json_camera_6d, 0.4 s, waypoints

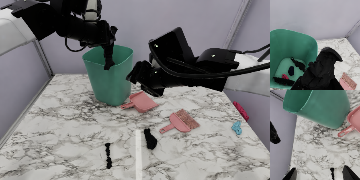R 5 -26 481, -58 5 81, 74 46 50, 65. L -98 -185 517, 40 -14 91, 92 1 -40, 38. Camera 568, 1 -77 -64
{"right": {"position": [0.005, -0.026, 0.481], "rotation": [0.343, -0.888, 0.306, 0.736, 0.456, 0.499], "gripper": 0.065}, "left": {"position": [-0.098, -0.185, 0.517], "rotation": [-0.049, -0.990, -0.131, 0.916, 0.008, -0.401], "gripper": 0.038}}

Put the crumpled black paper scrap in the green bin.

{"right": {"position": [-0.021, 0.028, 0.486], "rotation": [0.259, -0.920, 0.295, 0.835, 0.367, 0.411], "gripper": 0.066}, "left": {"position": [-0.108, -0.260, 0.523], "rotation": [-0.083, -0.910, -0.407, 0.888, 0.118, -0.445], "gripper": 0.000}}
